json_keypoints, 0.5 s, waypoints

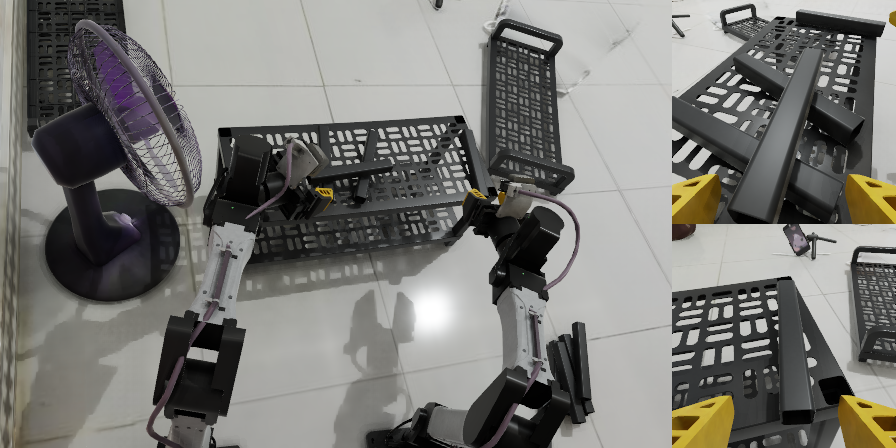R 411 -358 276, 95 -8 -29, -9 -100 0, 53. L 443 -12 277, 44 -85 -30, -89 -46 1, 63. Camera -112 217 1093, 47 -26 -84, -13 -96 23
{"right": {"points": [297.0, -348.4, 311.1, 414.5, -322.0, 276.0, 408.1, -394.7, 276.0]}, "left": {"points": [390.4, 89.2, 313.5, 405.9, -31.5, 277.5, 479.4, 6.5, 276.9]}}

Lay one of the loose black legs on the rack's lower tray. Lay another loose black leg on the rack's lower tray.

{"right": {"points": [330.9, -363.0, 287.0, 447.4, -332.9, 252.0, 443.6, -405.2, 252.0]}, "left": {"points": [403.9, 80.0, 306.6, 420.7, -40.5, 270.8, 493.7, -2.0, 270.4]}}
